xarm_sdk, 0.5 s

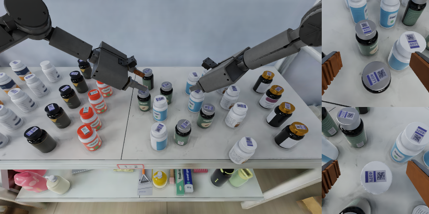R 576 -125 129, 45 46 -77, 72 -70 0, 66. L 583 66 131, 14 -75 -64, -98 -18 0, 66. Base. Head 0 49. Camera 185 1 453, 66 0 -75, 1 -100 0
right.set_servo_cartesian([575.8, -125.0, 129.2, 179.8, -39.7, 45.9])
right.set_gripper_position(822)
left.set_servo_cartesian([582.6, 66.0, 131.3, -179.9, -50.1, -79.7])
left.set_gripper_position(826)
base.move(0.0, 0.0, 0.0)
head.move(0.0, 48.9)

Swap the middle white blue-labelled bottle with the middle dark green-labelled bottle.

right.set_servo_cartesian([576.1, -127.2, 122.1, 179.8, -39.6, 45.9])
right.set_gripper_position(824)
left.set_servo_cartesian([582.7, 65.3, 117.1, -180.2, -50.4, -79.4])
head.move(0.0, 48.7)
